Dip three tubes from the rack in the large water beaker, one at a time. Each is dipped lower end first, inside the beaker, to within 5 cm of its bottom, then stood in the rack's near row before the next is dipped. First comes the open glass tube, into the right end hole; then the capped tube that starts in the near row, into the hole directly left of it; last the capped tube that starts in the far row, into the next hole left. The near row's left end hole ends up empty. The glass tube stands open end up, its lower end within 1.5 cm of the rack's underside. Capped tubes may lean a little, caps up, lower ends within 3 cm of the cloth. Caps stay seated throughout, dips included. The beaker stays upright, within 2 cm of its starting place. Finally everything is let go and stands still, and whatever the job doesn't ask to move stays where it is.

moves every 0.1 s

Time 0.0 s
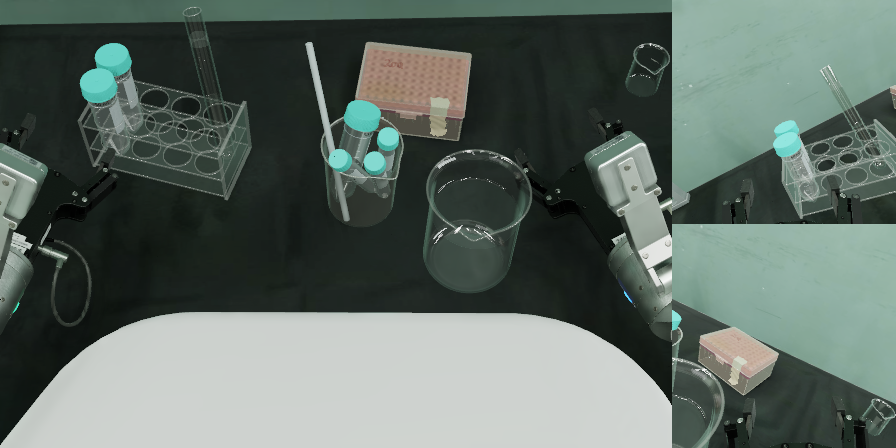C554 R555684402467509594588467534071e600660266 L441683401525508597592529474072e405656263

R504497496 L504496502498501498500
R508494491 L507491505496502497500
R518487479 L516479512492504493490
R525482468 L523472517487505489490
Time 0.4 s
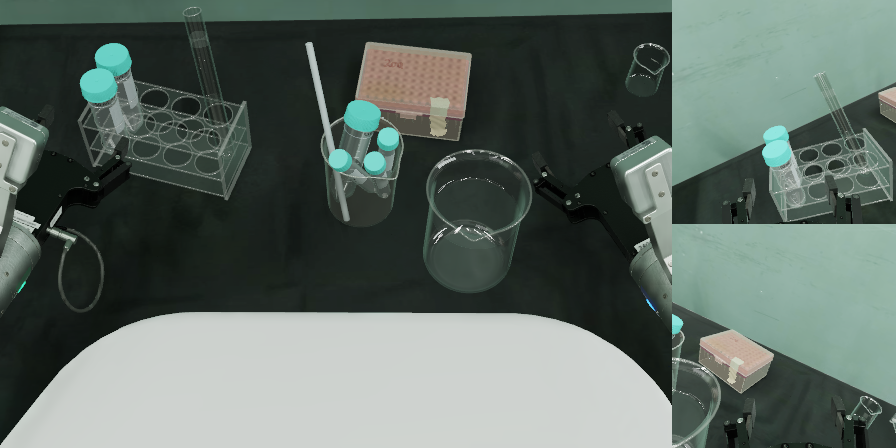C554 R560679397467508594588467534071e604657261 L446680403529518594593518468066e405656266

R521481461 L529467521486506486484
R513482457 L533469523485507485489
R501489467 L534476524485507485485
R495496478 L531480525485507486489
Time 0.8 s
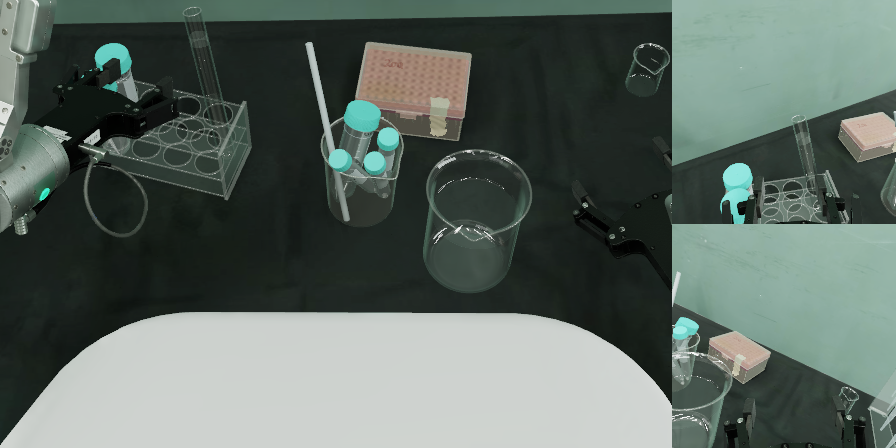C554 R563673383467508594588467534071e613650249 L459672411544533584590489457048e408655278

R496499490 L522488519489505490490
R499500497 L515491513493503493495
L508499506496501497500
L503498503
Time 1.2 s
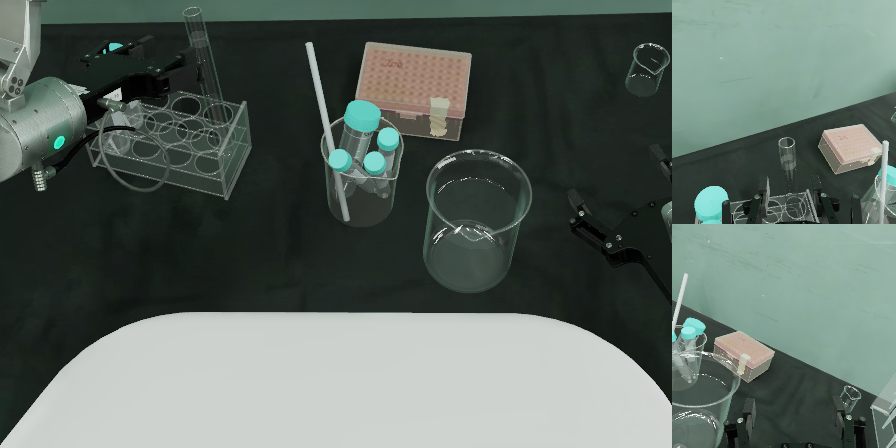C554 R562672382467509594588467534071e614649248 L465669415550537578587477456041e412653286

hold
hold
hold
L504503506
L508505511501500500500
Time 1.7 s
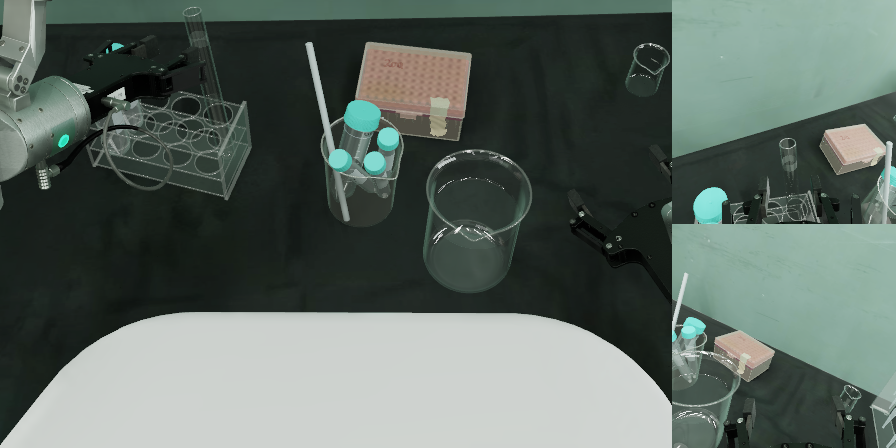C554 R562672381467509594588467534071e614649248 L466670417549537579587478456041e413653288

L513507517
L515510521
L512507518
L508504513
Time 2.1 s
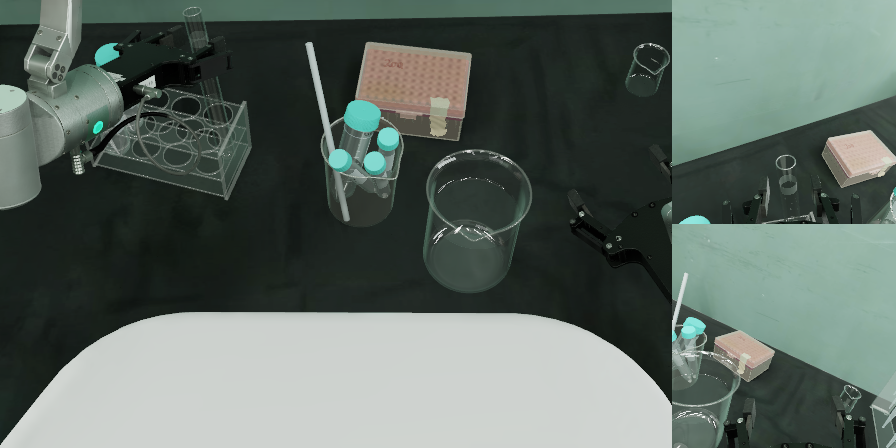C554 R562672381467509594588467534071e614649248 L471674423549537579587478456041e418652293

L504501507501500500468
L502499502501500500468
L500499501500500500479
L500499501500500500491
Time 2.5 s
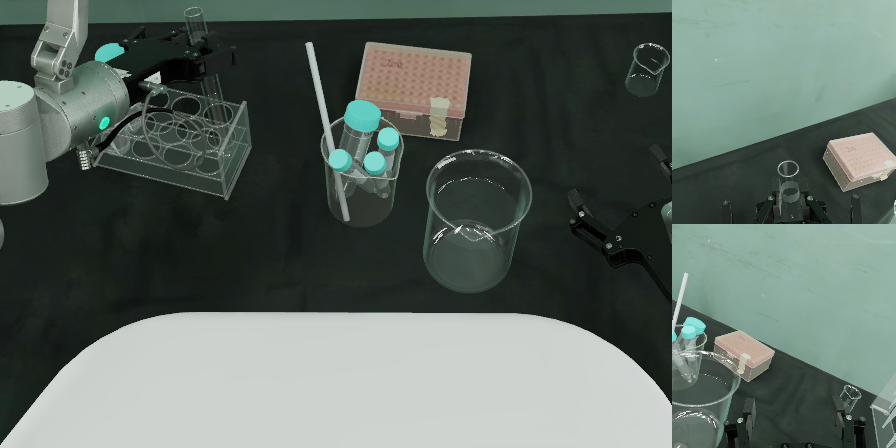C554 R562672381467509594588467534071e614649248 L471674425549536579587478456018e419652294

L500499500500500500491
L501499500500500500491
L502497498504500502490
L503494495507500503490
L503490492508501504490
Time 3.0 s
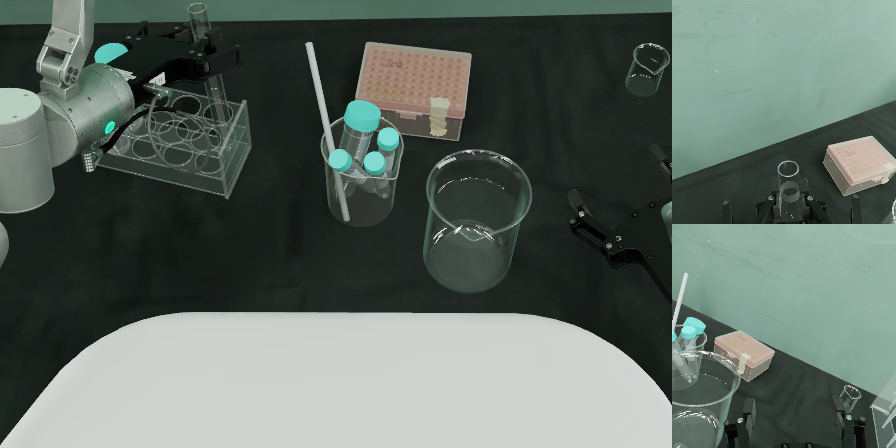C554 R562672381467509594588467534071e614649248 L472671424549532581587484454018e419653293

L501486493508500504490
L501478494508500504490
L502472493508500504490
L502466494507500504490
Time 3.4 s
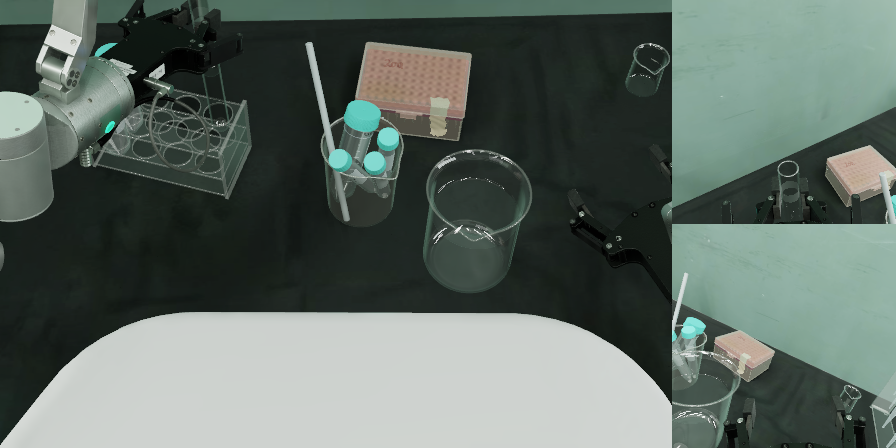C554 R562672381467509594588467534071e614649248 L473663421547526584588493453018e416653290

L502464494505500503490
L500463496504500502490
L500463497504500501490
L498473499
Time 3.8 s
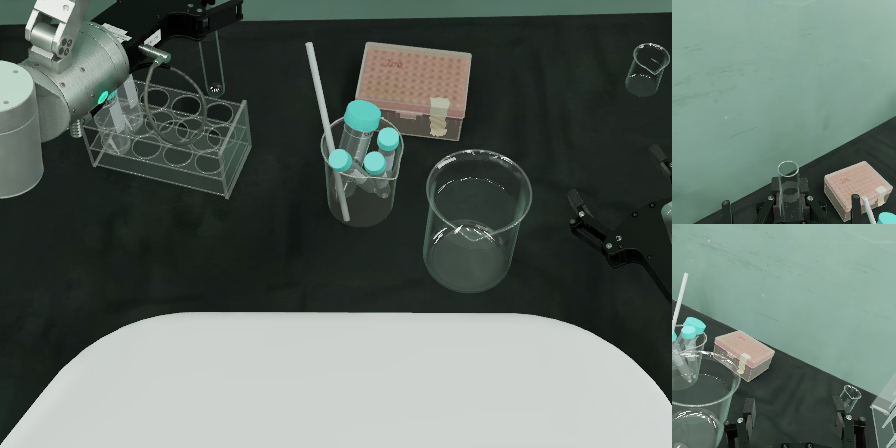C554 R562672381467509594588467534071e614649248 L474648419547522586588498452018e414652290

L498482500
L497491501
L498495501
L498498501
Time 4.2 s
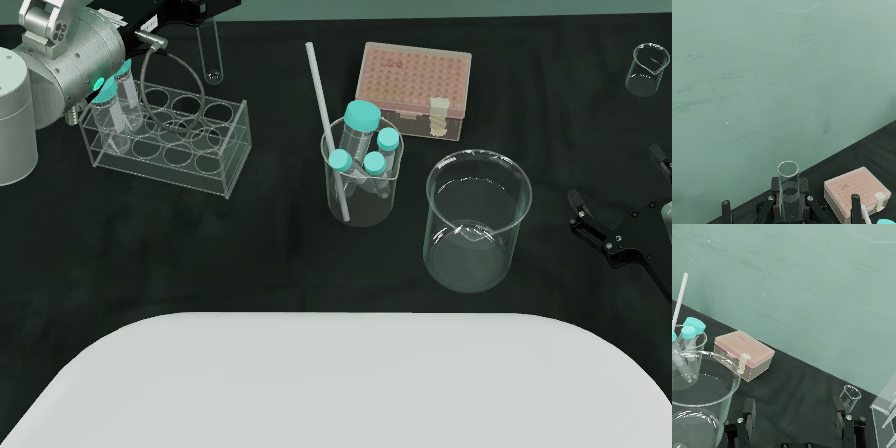C554 R562672381467509594588467534071e614649248 L474645419547521586588499452018e414651291

L498499501
L498499500
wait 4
L503497495
L507493491500501500490
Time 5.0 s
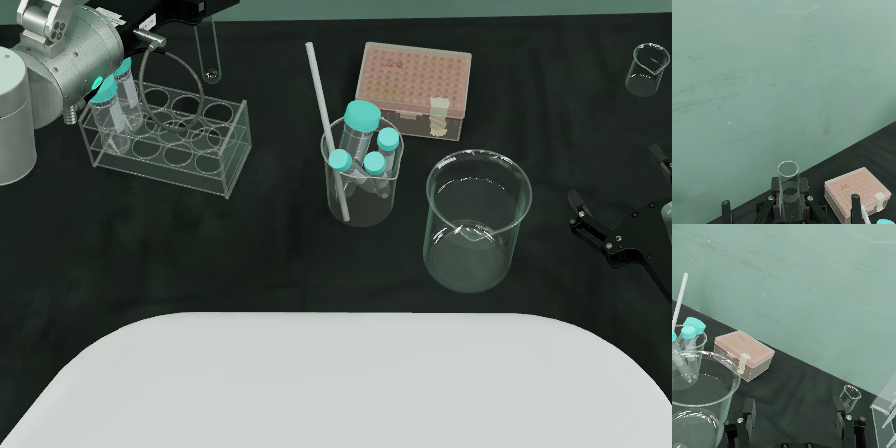C554 R562672381467509594588467534071e614649248 L475644418547521586588499453018e414652290

L521488481501503500490
L531486473501503500490
L546488469501504500490
L556492469500505500490
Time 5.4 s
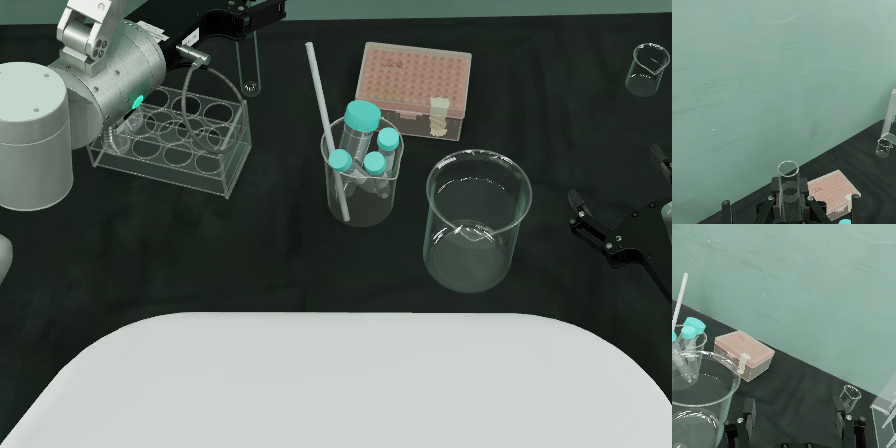C554 R562672381467509594588467534071e614649248 L487639408549521584586500450018e417654288

L562496471500505500490
L562497473501504499490
L563498473500505499490
L562499473500505499490
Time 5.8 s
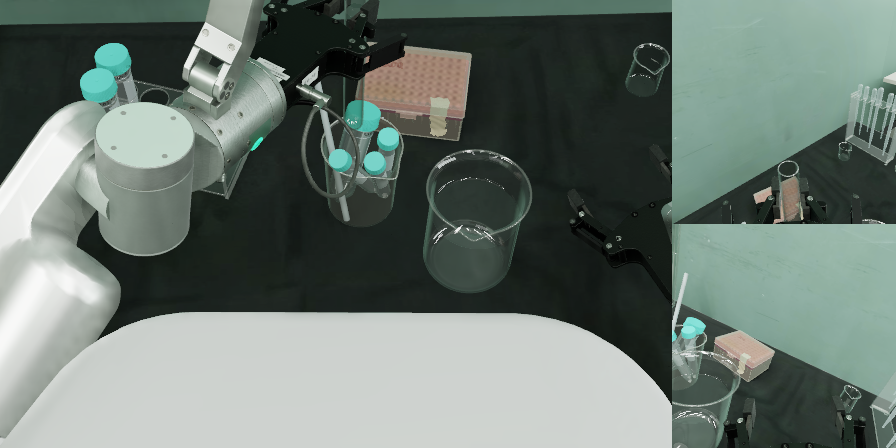C554 R562672381467509594588467534071e614649248 L511638397553520582584500445018e427658288

L561501474501505499490
L561505473500505500490
L550518479500504500490
L540529483500503500490
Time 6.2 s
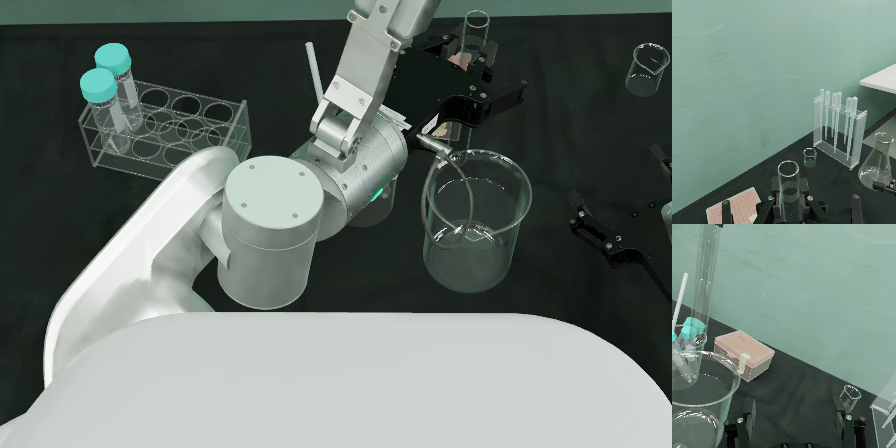C554 R562672381467509594588467534071e614649248 L530640388558519580581501441018e437661288

L522544490
L513547493
L504546497
L502540497e493501495
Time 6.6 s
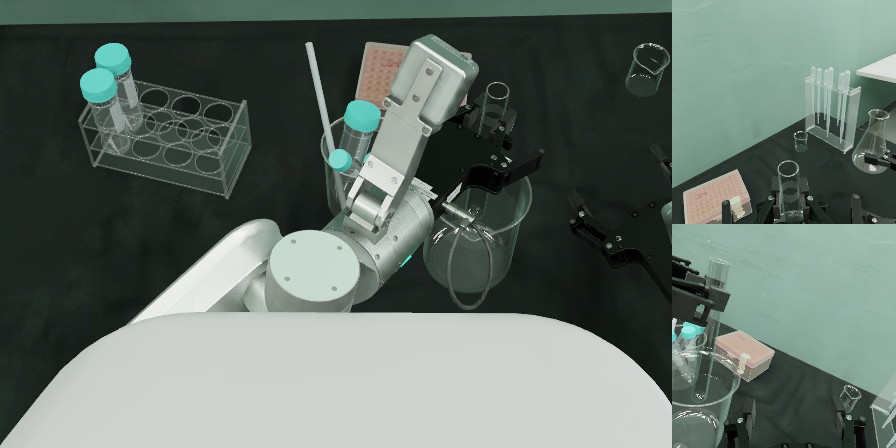C554 R562672381467509594588467534071e614649248 L536658385558519579581501441018e438663283

L501529498e494500498
L501522499
L501510500
L502505498
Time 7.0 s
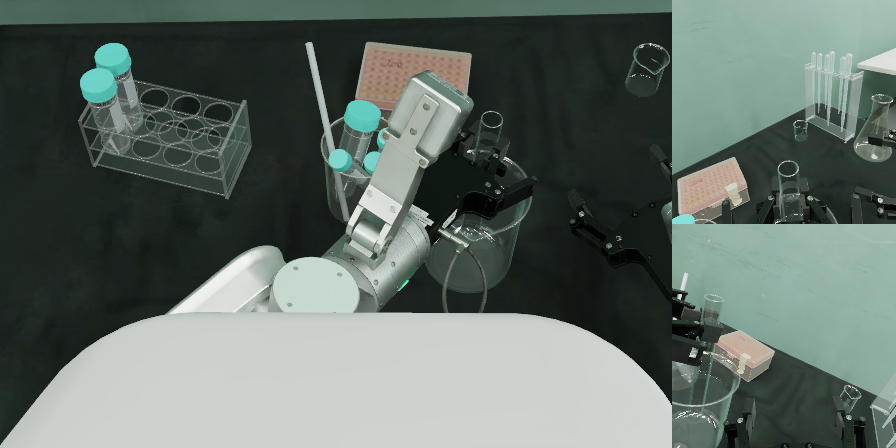C554 R562672381467509594588467534071e614649248 L536665385558520579581501441018e436663283

L502501498
L502501499
L501500499
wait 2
L501494499
L501487499
L500470500
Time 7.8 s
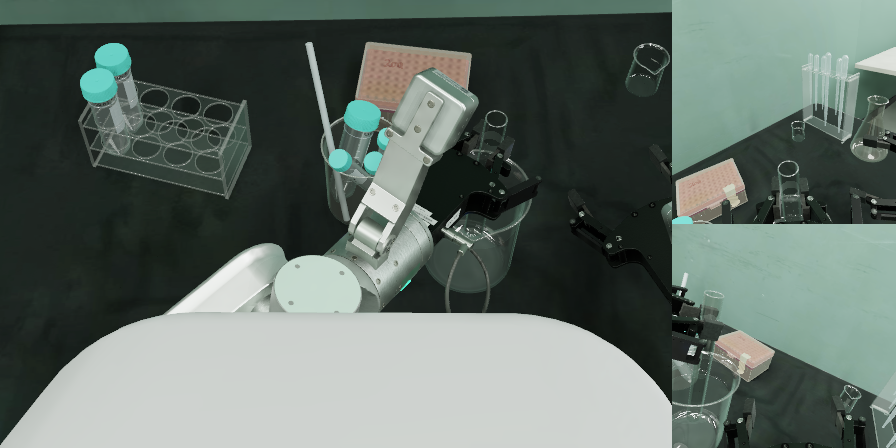C554 R562672381467509594588467534071e614649248 L536663384558521579580501440018e436663283

L499455502
L494444505
L487443507
L473455515501500500490
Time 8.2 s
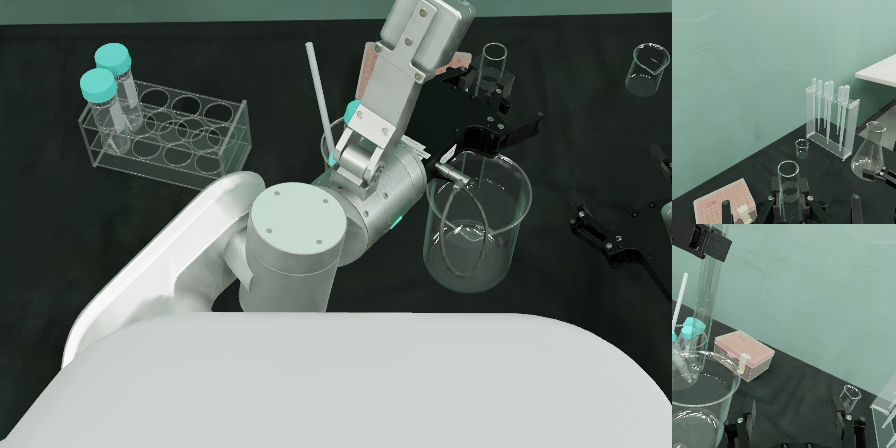C554 R562672381467509594588467534071e614649248 L534646385558521578580501440018e437661288

L464468520500500502490
L451485526499498504490
L448492526499499503490
L444499528498498504490
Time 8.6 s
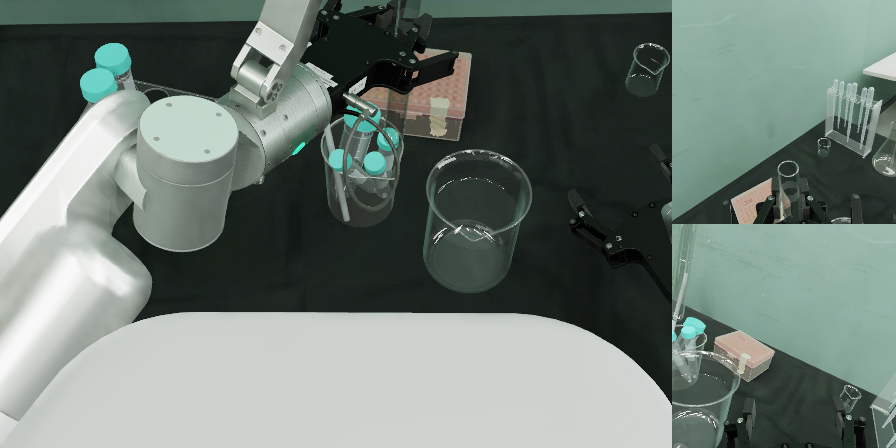C554 R562672381467509594588467534071e614649248 L515638395558525577580502439018e426656293

L443500529498498504490
L444500528499499504490
L443500528499498504490
L445499527499498504490
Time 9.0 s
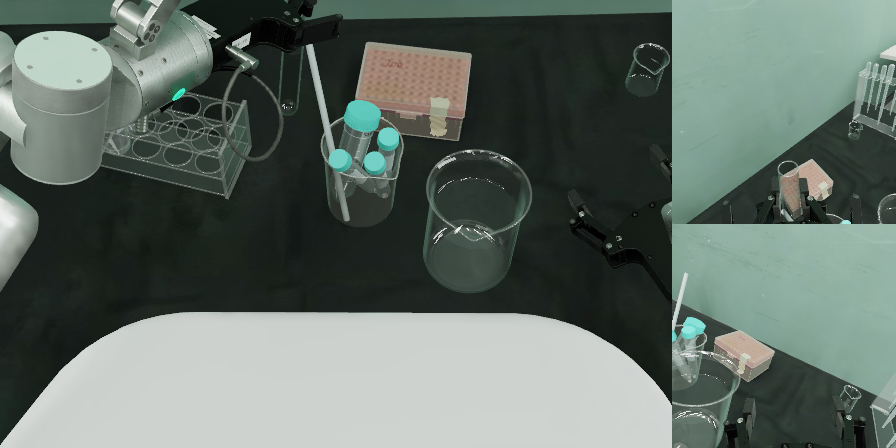C554 R562672381467509594588467534071e614649248 L494640406556531577580505440018e415649295

L449498525499499503490
L460506519
L470514513500498502490
L483525504
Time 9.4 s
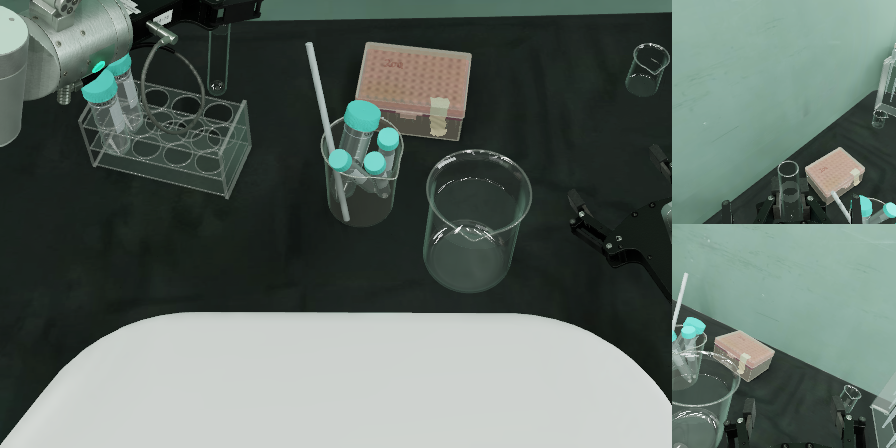C554 R562672381467509594588467534071e614649248 L480643414554532578580507441018e408645295

L491532499
L495535497
L495533497
L495529498
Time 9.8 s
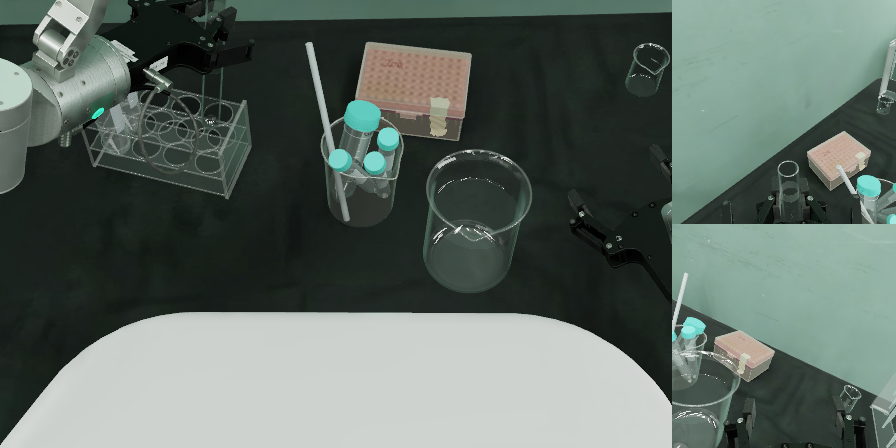C554 R562672381467509594588467534071e614649248 L478654413554532578580508441018e407647291

L496527498
L496529498
L495532497
L496529497
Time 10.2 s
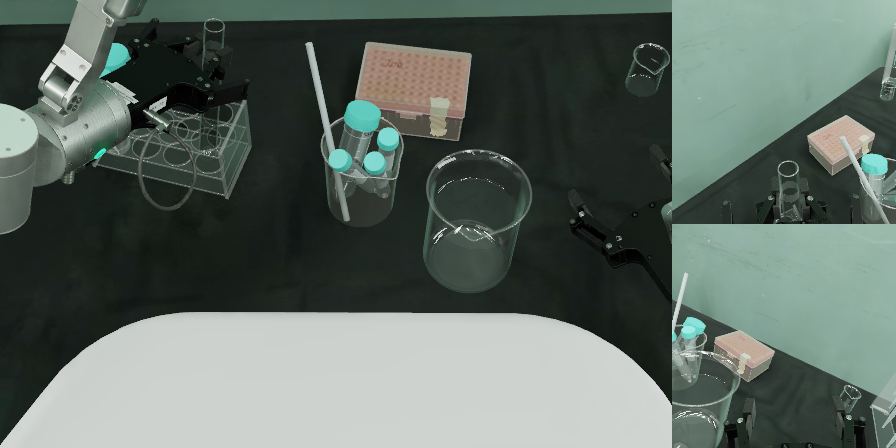C554 R562672381467509594588467534071e614649248 L476665412554532578580508441018e408649288

L497524497
L499516498
L499512499
L500506500
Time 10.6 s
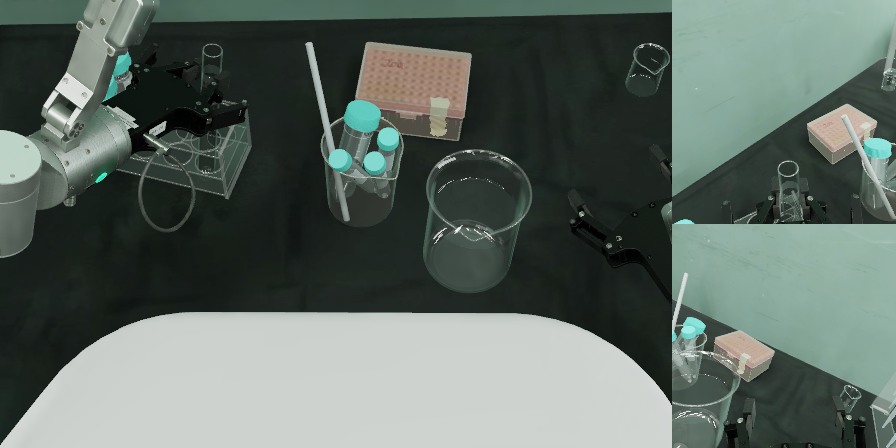C554 R562672381467509594588467534071e614649248 L475672412554533578580508441018e408650287

L500503500
hold
hold
L501501499499500500518
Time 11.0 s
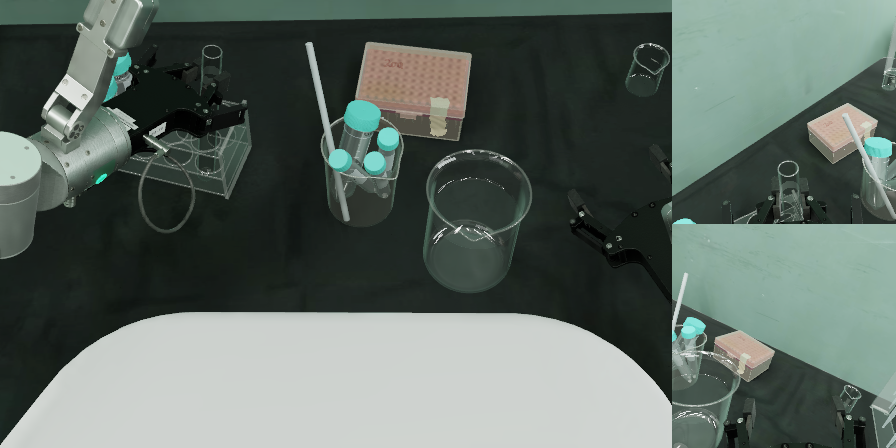C554 R562672381467509594588467534071e614649248 L475673412554533578580508441019e408650287

L501501499499500500518
L501500500500501500514
hold
hold
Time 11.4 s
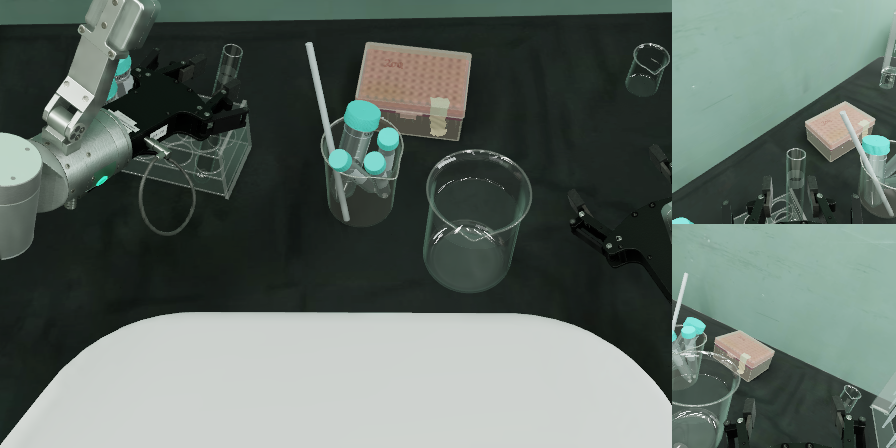C554 R562672381467509594588467534071e614649248 L475673411555533577580507440034e408650287

L499498501
hold
L496497496
L494496491
L484494483
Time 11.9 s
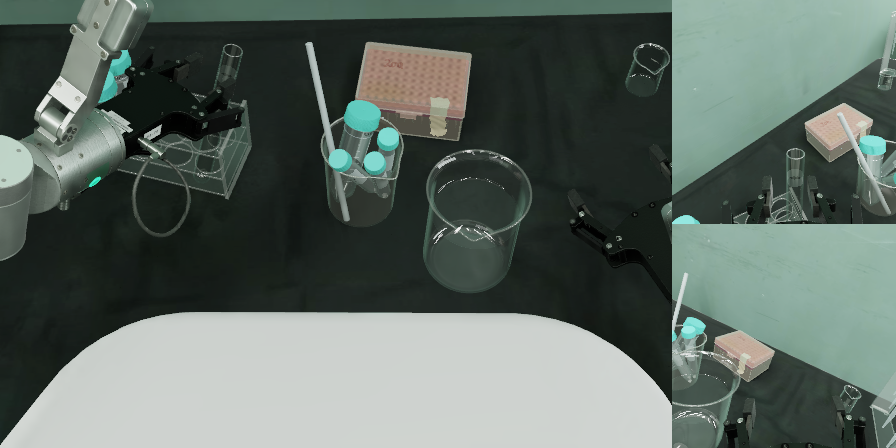C554 R562672381467509594588467534071e614649248 L475672410555533577580507440034e407650286

L476493476
L464497484498498500500
L459503493496497500500
L450511501496496500505
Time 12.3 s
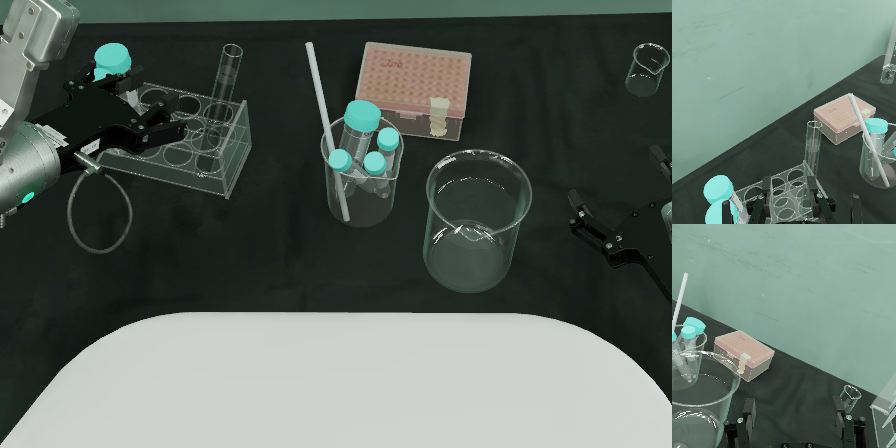C554 R562672381467509594588467534071e614649248 L460670404553535577581505442035e398647278

L445518504496495499505
L451524504495495499500
L461527503495496500500
L476522502497497500500
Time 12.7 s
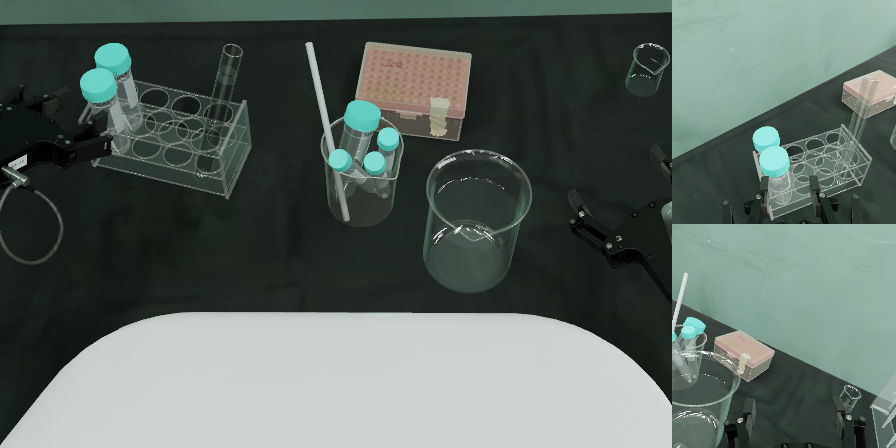C554 R562672381467509594588467534071e614649248 L443680406549539578584501447039e396645277

L485514501
L495507500
L499504499
L501501499
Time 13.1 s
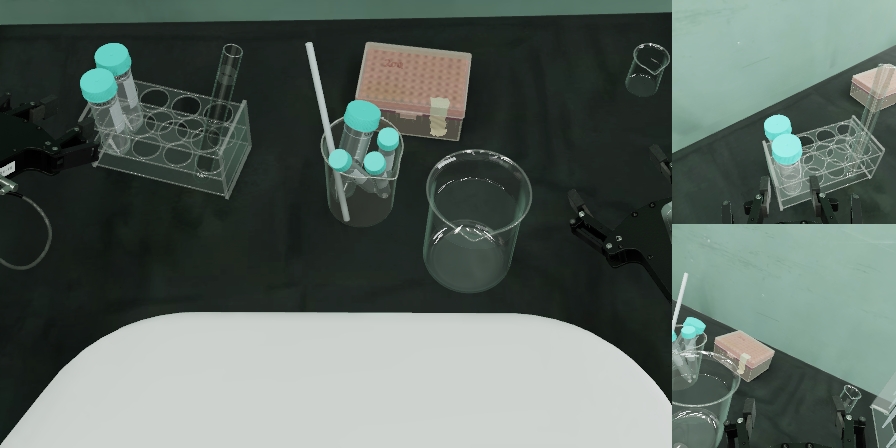C554 R562672381467509594588467534071e614649248 L440682407548539578585501447039e396645277

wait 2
L502503503
L504505506499500500500
L508507513
L510508518
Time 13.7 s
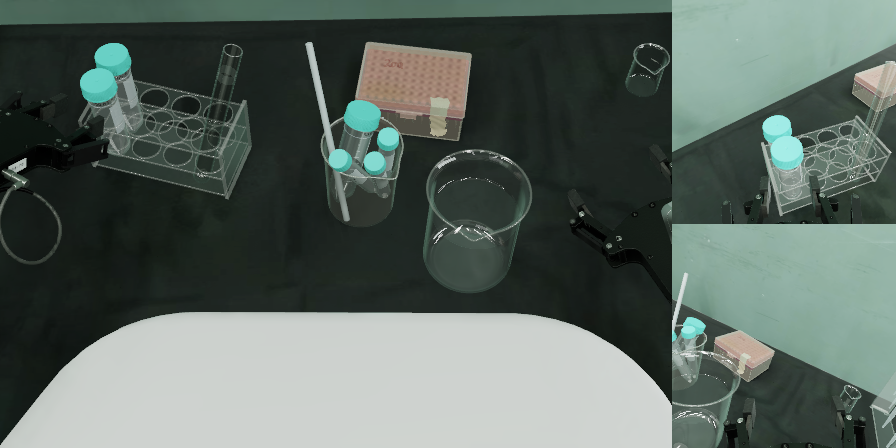C554 R562672381467509594588467534071e614649248 L442685410548540578585500447039e399646280

L511507518
L510505517
L507504513
L505503509
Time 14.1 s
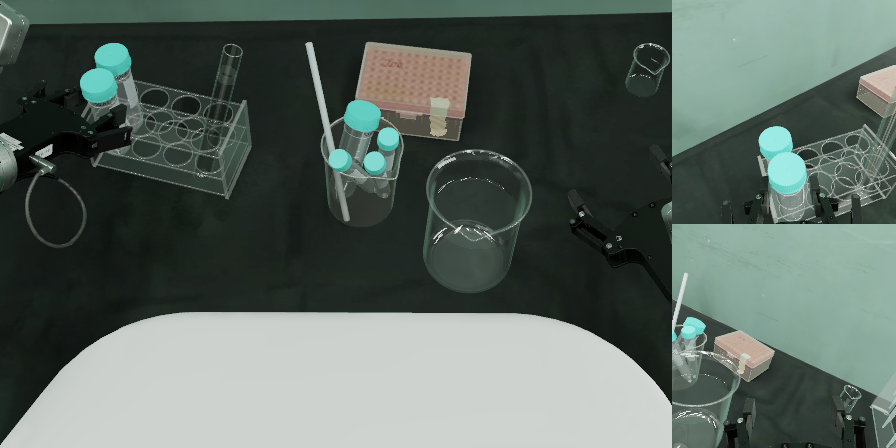C554 R562672381467509594588467534071e614649248 L446687416548540578585500447039e403647286

L502501505500500500477
L501500502500500500477
L500499501500500500485
L500500501500500500490
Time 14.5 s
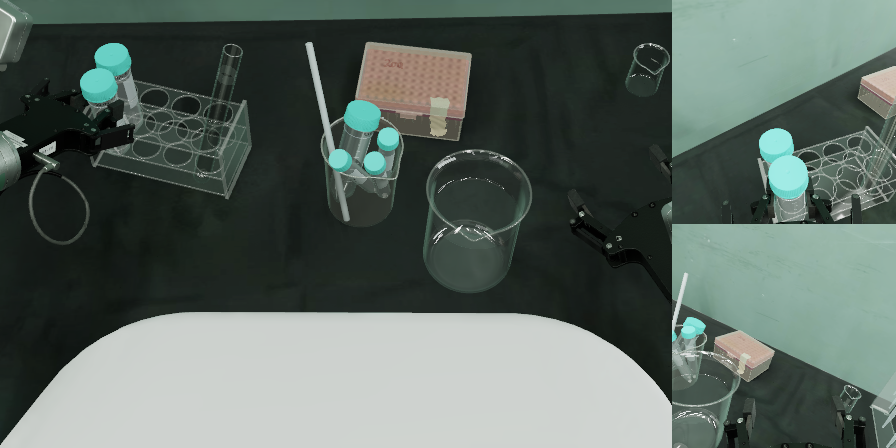C554 R562672381467509594588467534071e614649248 L446688417548540578585500447027e404647287

L501500501500500500490
L501500500500500500490
L501494500
L501489500
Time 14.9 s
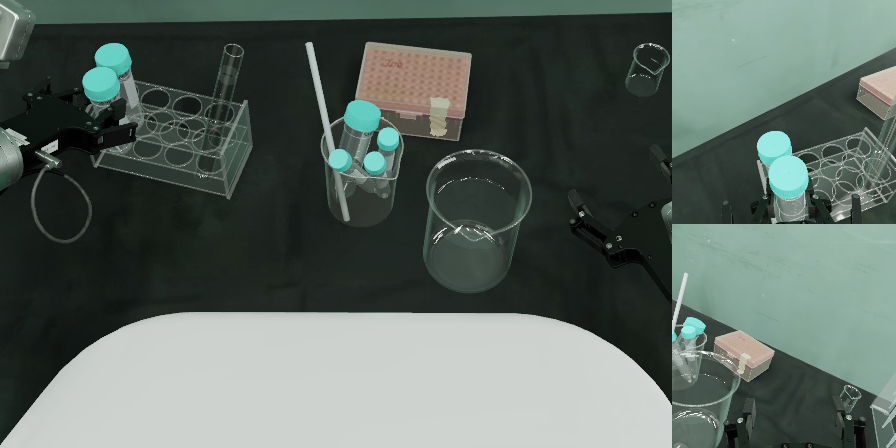C554 R562672381467509594588467534071e614649248 L447687417548540578585500447027e404647287

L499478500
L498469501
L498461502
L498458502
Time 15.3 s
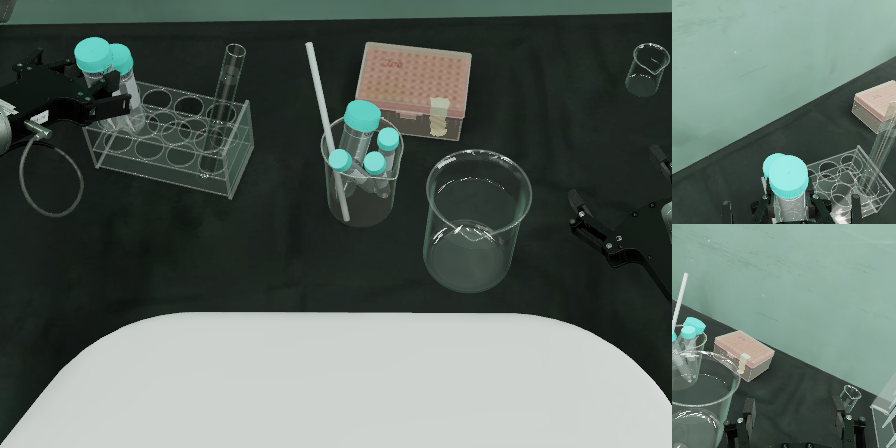C554 R562672381467509594588467534071e614649248 L447675416548541577585499447026e401644287

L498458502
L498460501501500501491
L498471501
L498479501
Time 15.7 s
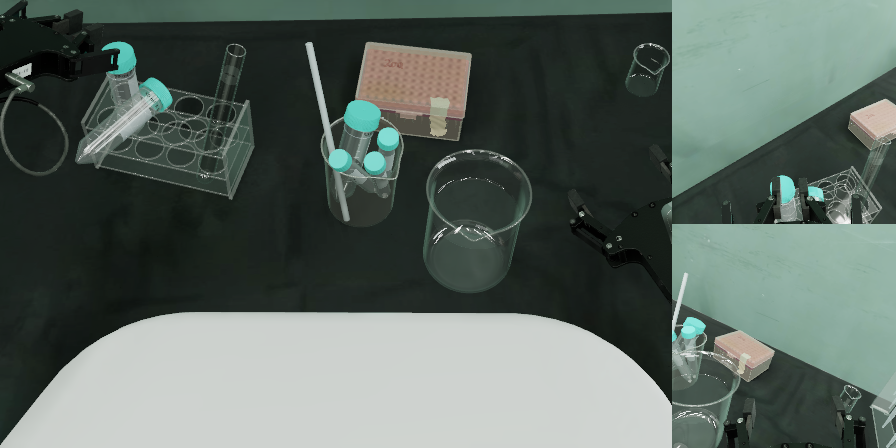C554 R562672381467509594588467534071e614649248 L447662416548541577585500447017e398641287

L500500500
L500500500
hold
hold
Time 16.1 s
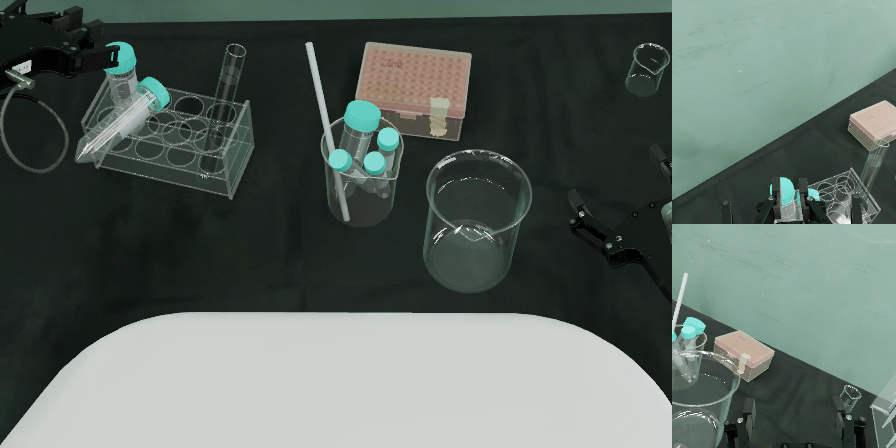C554 R562672381467509594588467534071e614649248 L447661416548541578585501447017e398641287

hold
hold
L500505498494501503500
L501511495489502507500
L501513495486503510509
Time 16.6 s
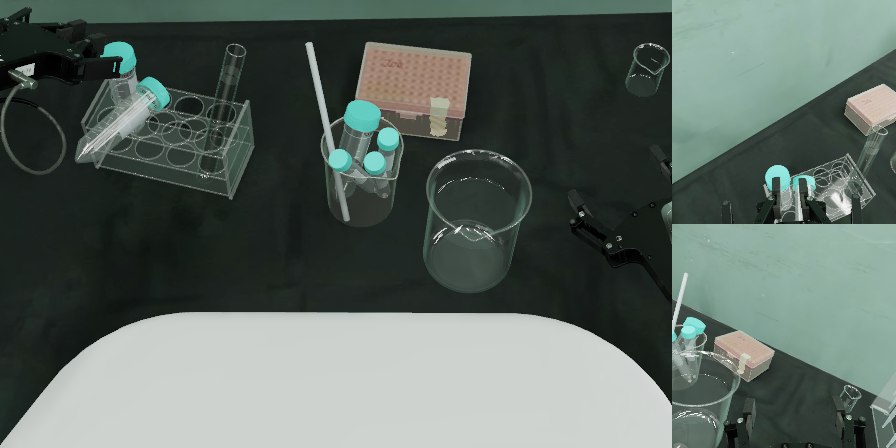C554 R562672381467509594588467534071e614649248 L448664415547549573584500446017e398639289

L501517494482503512509
L501516494481503513513
L504514494482504513508
L503515495481504513511
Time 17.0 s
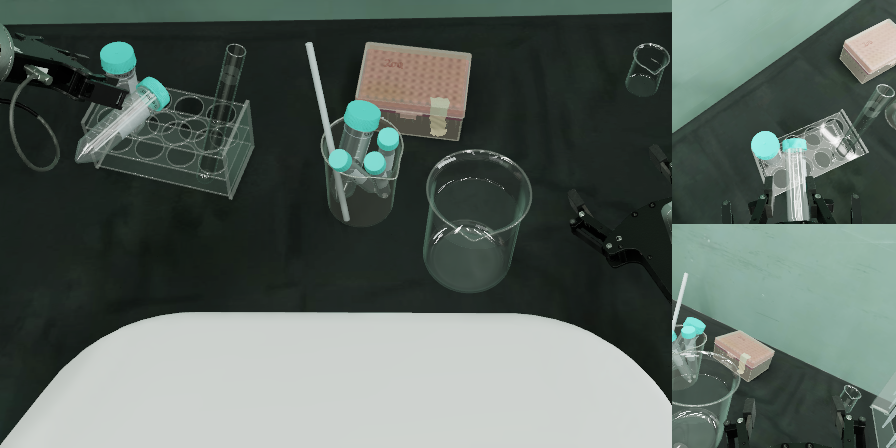C554 R562672381467509594588467534071e614649248 L448674411536579550581500441032e401630301

L503516495481503513507
L502512497485502511508
L502510498488502509505
L499505499493501505500
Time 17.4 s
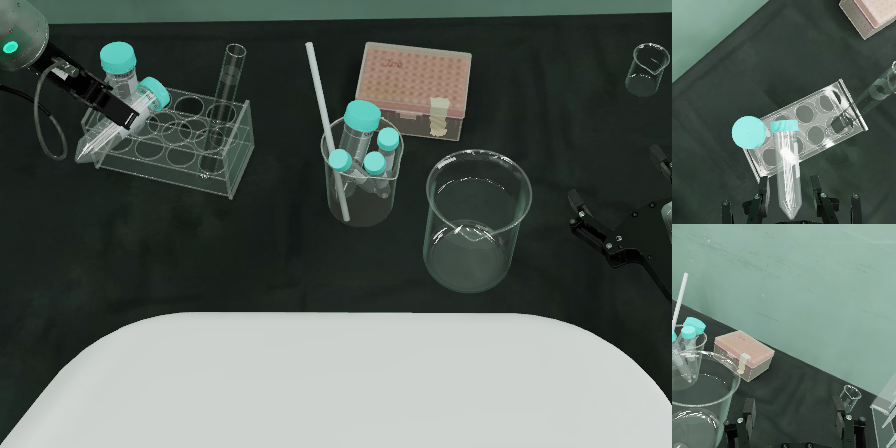C554 R562672381467509594588467534071e614649248 L448679408526591532579499439041e407621312

hold
hold
hold
hold
L502507503
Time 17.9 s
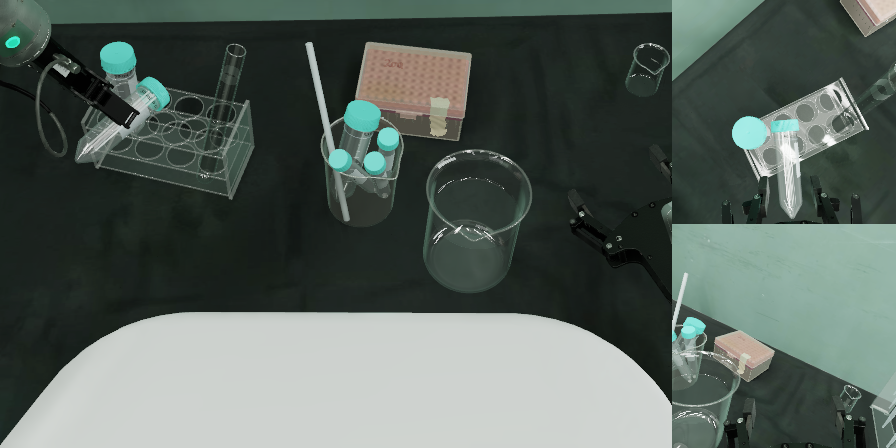C554 R562672381467509594588467534071e614649248 L448679409524592531579500439041e408620313

L503513505
L507522507
L507528508
L507524506
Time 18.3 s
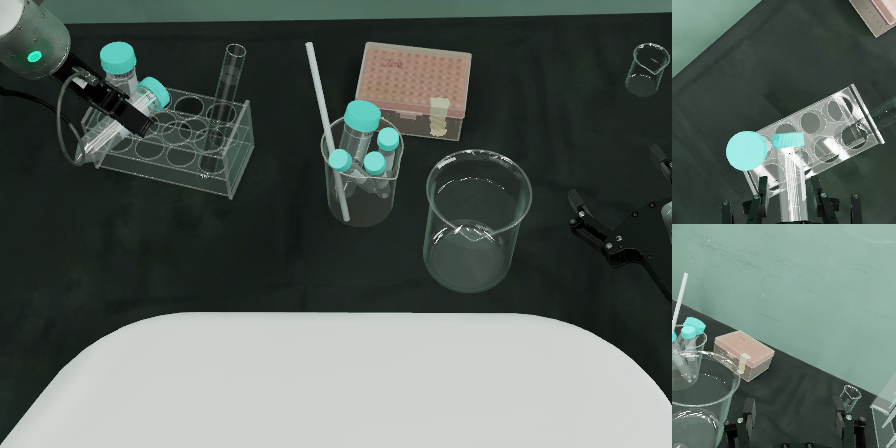C554 R562672381467509594588467534071e614649248 L450687412524592531579500439041e413622315

L504517504
L502509502500499500475
L501504500500499501475
L502501499500500500484
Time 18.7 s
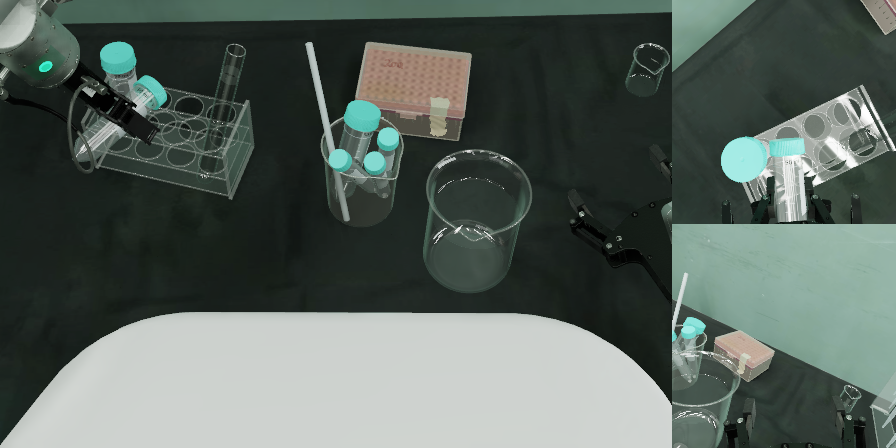C554 R562672381467509594588467534071e614649248 L451691413523592531580500439027e416623316

L502501499500501500490
L501501500500500500490
L501501500500500500490
L502494499
L502487497500501499490
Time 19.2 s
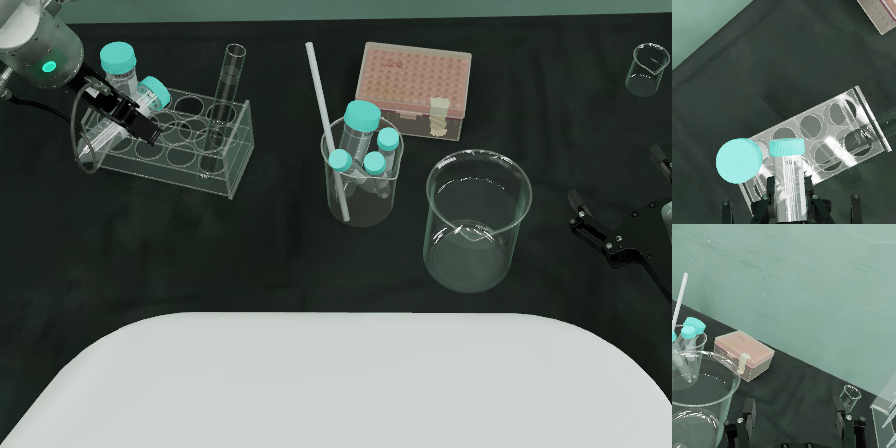C554 R562672381467509594588467534071e614649248 L452690412524592531579500439027e415623315

L501484489501506499490
L499484480501509500490
L497492471501512500490
L498499466500515500490
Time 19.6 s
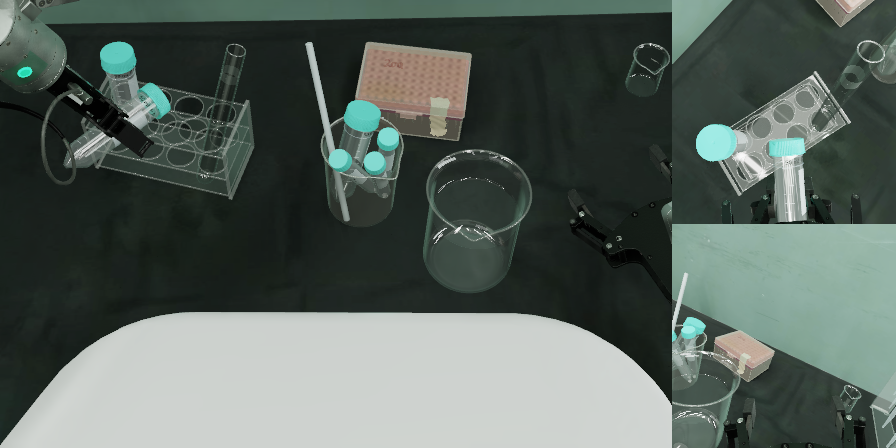C554 R562672381467509594588467534071e614649248 L452684405529591529571500430027e407622311

L496504471500512501490e477493484
L497506472500512501490
L497507468501515500490
L497505477500511500490
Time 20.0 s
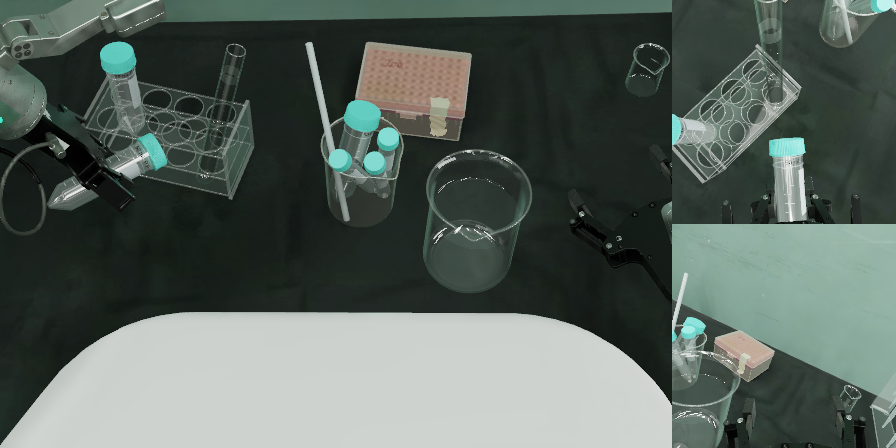C554 R562672381467509594588467534071e614649248 L451687391535591522554500416027e397620304

L496514478500511500490
L499518477501515500490
L496517480499510501490
L498516486499508500490
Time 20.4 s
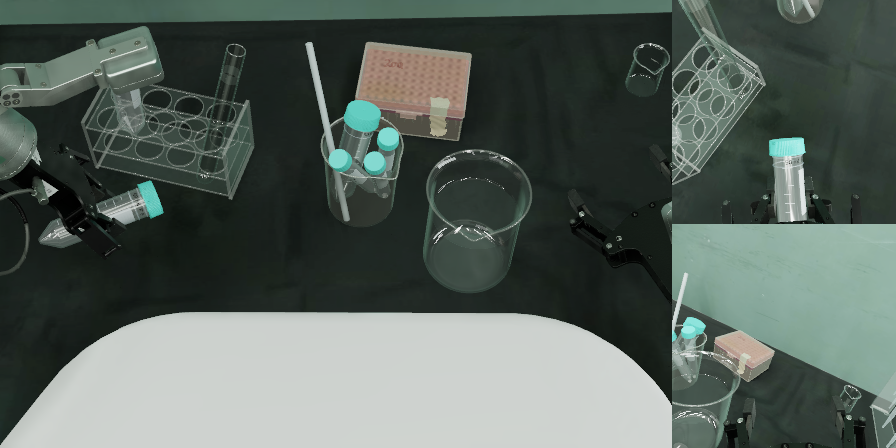C554 R562672381467509594588467534071e614649248 L451692384538591516539500408027e394620301

L499517489500508500490
L497518489500507500490
L498514492500506500490
L497511493499504500490
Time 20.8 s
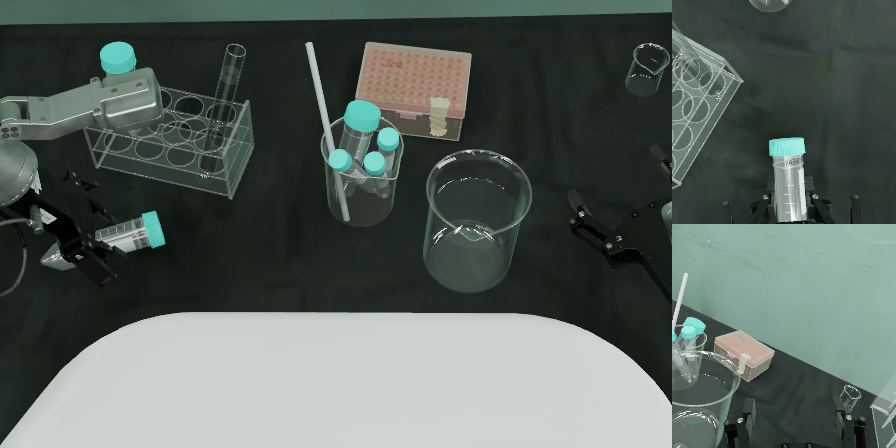C554 R562672381467509594588467534071e614649248 L451698380540591513530500405027e394621300

L498508495499503500490
L499507496500503500490
L500507496500503500490
L500508496500503500490
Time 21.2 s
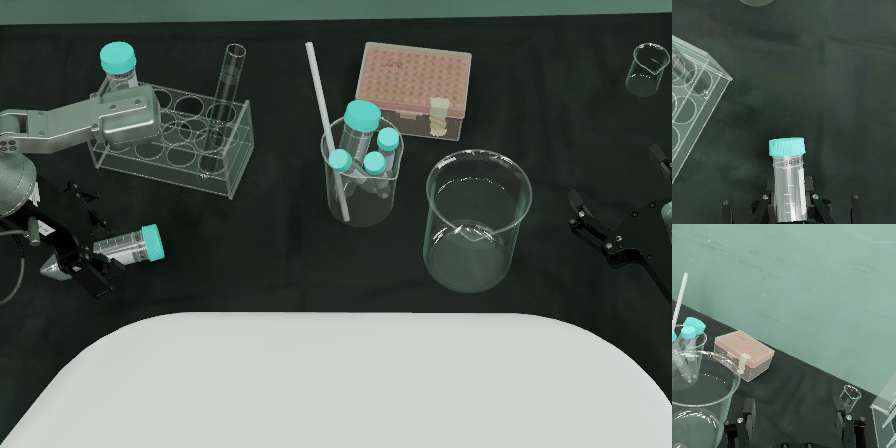C554 R562672381467509594588467534071e614649248 L450700379541591511526500403027e394622300

L500508496500503500490
L500506496
L500504497
L499502499
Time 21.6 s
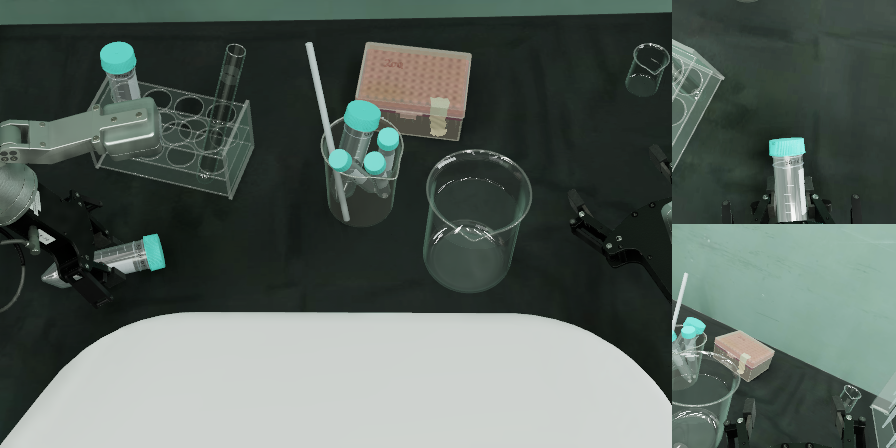C554 R562672381467509594588467534071e614649248 L450702378541591510524500403027e394622299

hold
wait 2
L500507500
L500513500
L501514498
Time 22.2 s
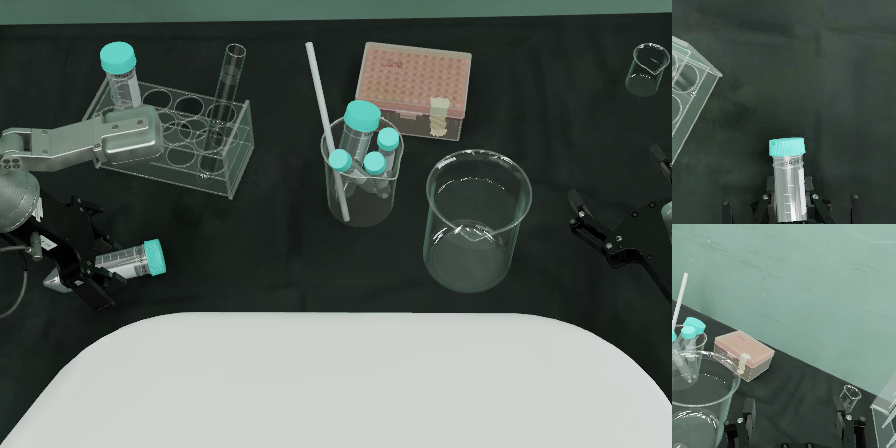C554 R562672381467509594588467534071e614649248 L450705378541591510524500403027e395623300

L500511499
L500505500500501500519
L500502500500501500519
L501501499500500500514
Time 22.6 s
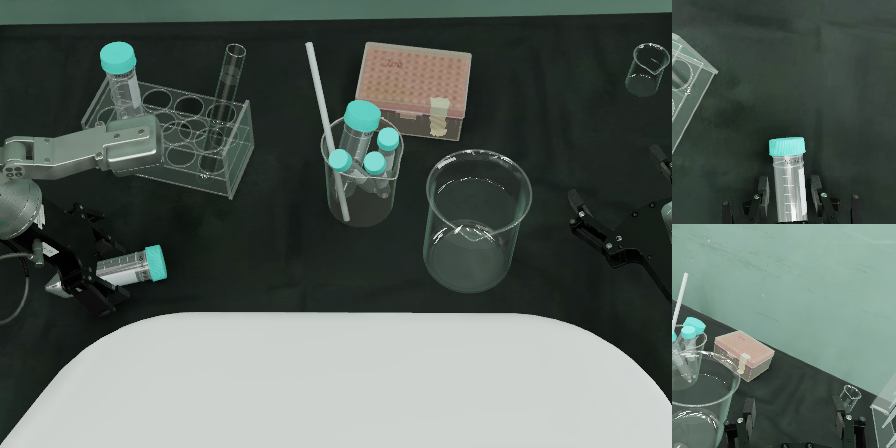C554 R562672381467509594588467534071e614649248 L450707378541591510523500403043e395624300

hold
hold
hold
hold
L501499501499500507500
